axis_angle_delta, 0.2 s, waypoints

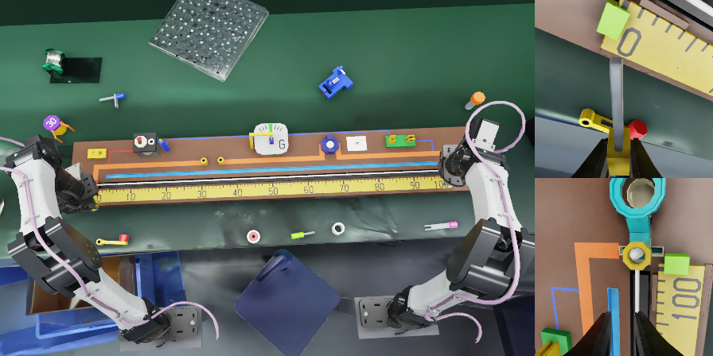R 371 -478 89, 26 -20 -95, -96 2 -27, 14. L 303 474 98, -21 -11 -97, 43 -90 1, 11. Camera 81 24 1084, 27 -1 -96, -5 -100 0

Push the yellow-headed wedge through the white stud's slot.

right position: 0.0 0.0 0.0; rotation: 0.14 0.95 0.30 0.1; gripper: 1.4
left position: -0.3 0.5 -1.6; rotation: -0.29 0.58 -0.76 4.7; gripper: 0.0
